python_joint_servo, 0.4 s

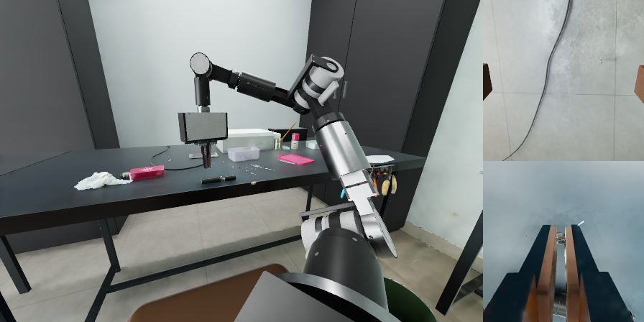R joints 57 67 -31 -67 138 108 55, 479 -400 42, -1 0 -100, -32 -95 0, 4. L joints -44 39 4 -116 -113 100 -24, 492 470 -85, 28 4 -96, -64 -74 -21, 74. Torso joints 135. Base. Head -56 17. Camera 96 -35 208, 53 -79 -29, -83 -56 0
right.servo_j([0.993, 1.164, -0.549, -1.171, 2.413, 1.877, 0.964])
right.gripper.move(0.004)
left.servo_j([-0.774, 0.689, 0.063, -2.020, -1.975, 1.750, -0.419])
left.gripper.move(0.074)
torso.move(0.135)
base.move(0.000, 0.000, 0.000)
head.move(-0.979, 0.300)

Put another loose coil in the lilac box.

right.servo_j([1.008, 1.172, -0.546, -1.081, 2.405, 1.948, 0.913])
right.gripper.move(0.000)
base.move(0.000, 0.000, -0.001)
head.move(-0.977, 0.300)
